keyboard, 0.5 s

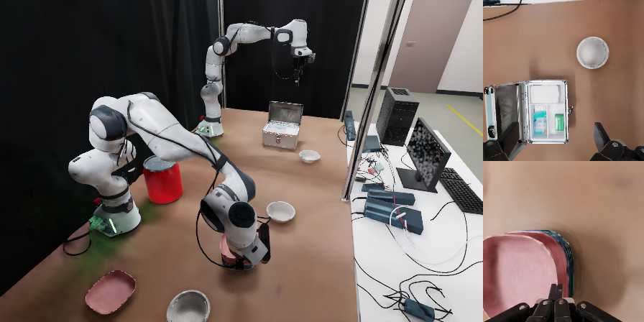R -8 777 614, -2 93 36, 0 36 -93, 2. L 354 409 1611, 9 100 0, -35 3 -94, 87. Camera 875, 0 51 86, 100 0 0

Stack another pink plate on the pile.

R> f21 x2 L> x1
